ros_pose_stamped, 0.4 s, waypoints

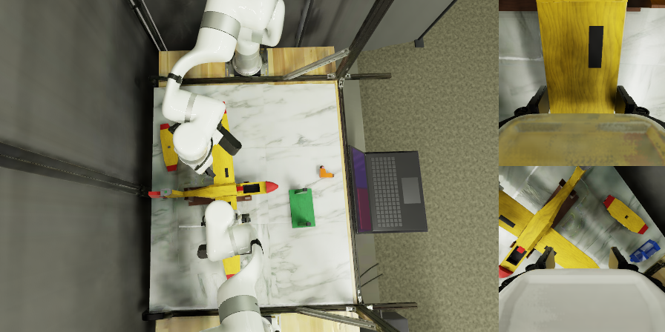R 177 -59 295, 12 -1 -99, 70 -71 10, 75. L 90 137 130, -1 9 -100, -100 -6 1, 76. Camera 16 134 1284, -1 -17 -98, -100 3 0
right_pose: {position: {x: 0.1772, y: -0.0593, z: 0.2953}, orientation: {x: 0.922, y: 0.382, z: 0.055, w: 0.030}}
right_gripper: {position: 0.0751}
left_pose: {position: {x: 0.0904, y: 0.1374, z: 0.1296}, orientation: {x: -0.726, y: 0.686, z: 0.036, w: 0.030}}
left_gripper: {position: 0.0758}

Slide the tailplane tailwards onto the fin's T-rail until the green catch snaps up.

right_pose: {position: {x: 0.2090, y: -0.0717, z: 0.3284}, orientation: {x: 0.895, y: 0.441, z: 0.043, w: 0.036}}
right_gripper: {position: 0.0759}
left_pose: {position: {x: 0.0905, y: 0.1374, z: 0.1289}, orientation: {x: -0.729, y: 0.683, z: 0.033, w: 0.026}}
left_gripper: {position: 0.0348}
